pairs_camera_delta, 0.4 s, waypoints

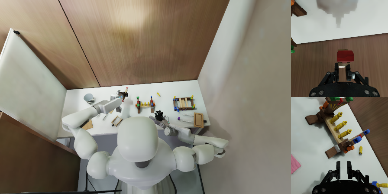R 95 138 1322, -36 -46 81, 43 -85 -29, 14. L -182 -35 1366, 18 -23 96, -97 -18 14, 14. Camera 1298, -3 -52 -85

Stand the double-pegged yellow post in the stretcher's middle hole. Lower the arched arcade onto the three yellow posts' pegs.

R: position x=+44 y=-9 z=-1 rotation rx=+1.0 ry=+9.7 rz=-24.3 grip=-1 | L: position x=+64 y=+9 z=-26 rotation rx=+0.2 ry=+13.6 rz=+22.6 grip=-14
